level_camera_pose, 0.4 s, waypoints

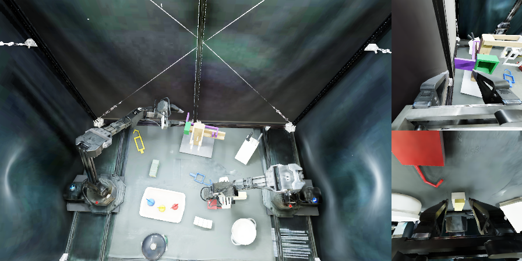R 231 1195 202, 47 88 1, -2 0 100, 50. L -44 1045 587, 96 27 6, 6 0 -100, 62. Camera 1227, 3 90 44, 100 -3 0
R558799300547588501498500600050 L489761397596527506506500400062

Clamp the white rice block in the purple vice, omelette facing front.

R561803301550586502497500600050
